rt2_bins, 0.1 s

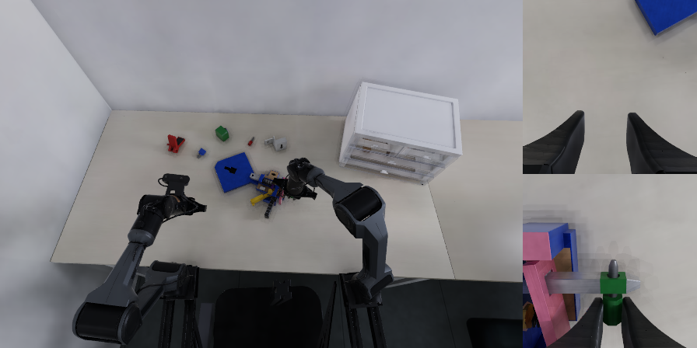R 309 -82 35, 1 1 -100, -36 -93 -1, 12. L 215 275 164, 38 -4 -93, -11 -99 0, 29. Camera -93 13 992, 46 2 -89, 3 -100 -1

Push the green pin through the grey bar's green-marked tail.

0 129 127 128 128 128 128 254 128 128 128 128 128 128 180
